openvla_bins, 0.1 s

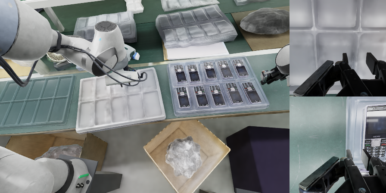R 577 -70 685, 8 39 92, -99 9 5, 24. L -101 -66 762, 7 47 88, -99 17 -1, 38. Camera 705, -9 -47 -88

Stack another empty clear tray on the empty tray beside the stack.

128 128 128 128 128 128 71 128 128 128 128 128 128 110
